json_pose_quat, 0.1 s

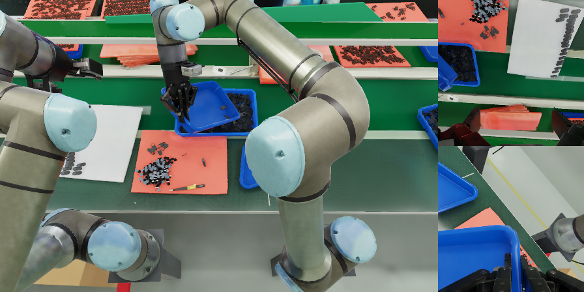R 360 139 258, -56 -7 -83, -65 65 39, 13. L 367 371 436, 49 0 -87, -2 100 -2, 87. Camera -109 39 943, 47 -1 -88, -3 -100 0
{"right": {"position": [0.360, 0.139, 0.258], "rotation": [0.280, 0.407, -0.865, -0.091], "gripper": 0.013}, "left": {"position": [0.367, 0.371, 0.436], "rotation": [0.254, -0.014, 0.967, -0.005], "gripper": 0.087}}

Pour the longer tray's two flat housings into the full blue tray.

{"right": {"position": [0.363, 0.130, 0.265], "rotation": [0.278, 0.412, -0.860, -0.114], "gripper": 0.000}}
